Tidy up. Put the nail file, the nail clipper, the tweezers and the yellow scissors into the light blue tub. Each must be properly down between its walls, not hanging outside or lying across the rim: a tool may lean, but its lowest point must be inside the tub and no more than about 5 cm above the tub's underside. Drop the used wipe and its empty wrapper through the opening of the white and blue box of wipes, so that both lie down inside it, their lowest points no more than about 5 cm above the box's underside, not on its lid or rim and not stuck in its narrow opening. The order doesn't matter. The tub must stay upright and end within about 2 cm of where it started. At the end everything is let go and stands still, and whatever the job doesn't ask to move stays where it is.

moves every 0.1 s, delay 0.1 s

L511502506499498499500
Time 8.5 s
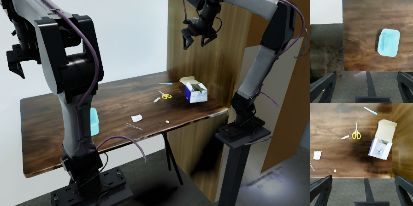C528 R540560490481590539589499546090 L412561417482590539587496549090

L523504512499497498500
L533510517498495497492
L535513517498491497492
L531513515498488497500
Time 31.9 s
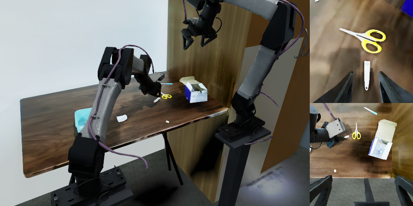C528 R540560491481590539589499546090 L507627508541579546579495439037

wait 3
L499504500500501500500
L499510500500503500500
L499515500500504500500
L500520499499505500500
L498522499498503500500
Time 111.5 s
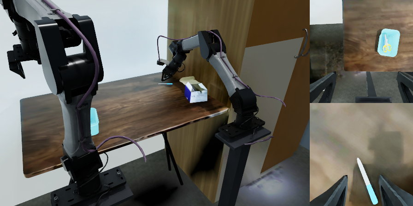C528 R510628563452585520539500592044 L413561417481590539587497549089

R496499500
R499498501
R501498502
R501498502
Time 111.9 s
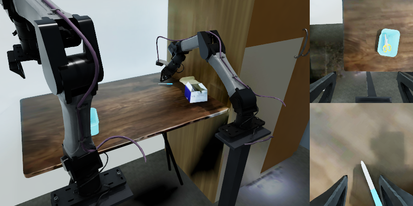C528 R508628562451585519539502592044 L413561417481590539587497549089

R501498502
R501498502
R501498502
R501498502
R501498501
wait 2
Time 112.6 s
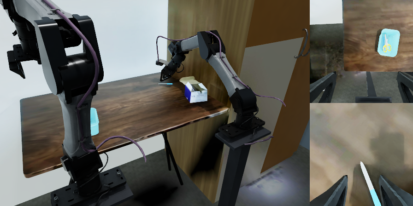C528 R508628562451585519539501592044 L413561417481590539587497549089

hold
R504505503
R508511507
R508516507
R508519506
R507517505
R504513504
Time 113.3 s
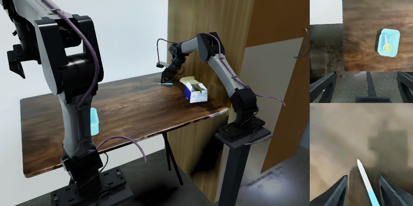C528 R509632563451585518539503592044 L413561417481590539587497549089

R501510502
R501511501
R501513499
R502515497
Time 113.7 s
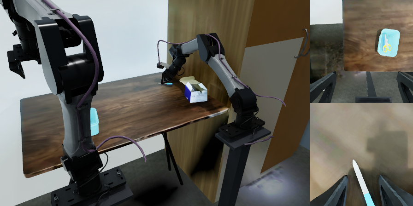C528 R509633565451585520540501592044 L413561417481590539587497549089

R503515497
R503514497
R502512497
R503513496
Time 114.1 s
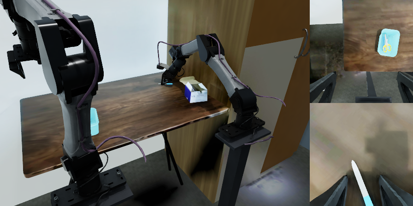C528 R509635565451584521539501592044 L413561417481590539587497549089

R502514495
R501514494
R502514494498499499495
R502515493498499499495
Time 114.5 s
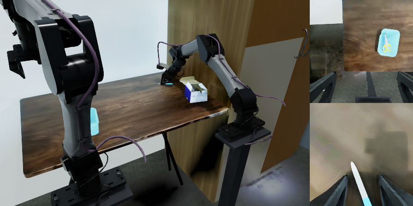C528 R509635565450584521539500592042 L413561417481590539587497549089

R503515494498499498493
R503515494498499498493
R504514494498499498493
R505514494498499497493
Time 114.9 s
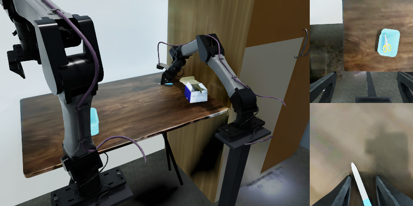C528 R508635565449583521539501592034 L413561417481590539587497549089

R505514494498499497493
R505514494498500497493
R506514495498500496493
R507513495497501496493
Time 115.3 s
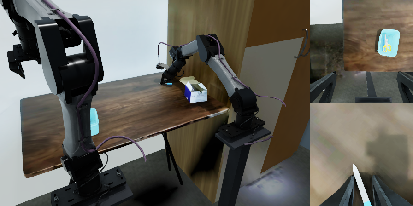C528 R508634565447582521537501593024 L413561417481590539587497549089

R508514495497501495493
R508513495497501495493
R508513495497501495493
R508513495497502495494
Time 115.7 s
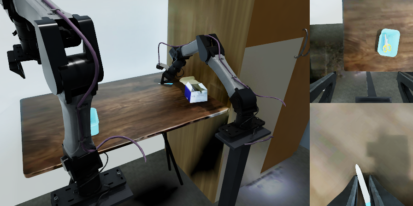C528 R507634565446582520536501593013 L413561417481590539587497549089

R508513495497502495495
R508513496497502495495
R509513496498502495495
R508513496498502495495
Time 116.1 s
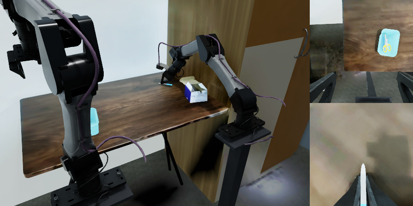C528 R507634564445581520536502593007 L413561417481590539587497549089

R508513496498502494495
R508513496497502494495
R507505495497502494506
R505497494497501494500
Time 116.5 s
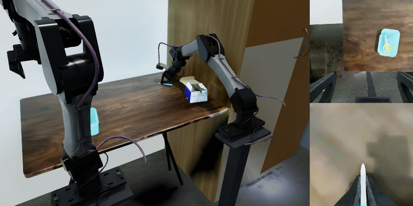C528 R507634564445581520536501593006 L413561417481590539587497549089

R505486495498501495500
R506475496498502495500
R504466497499501496500
R503457499500501497500
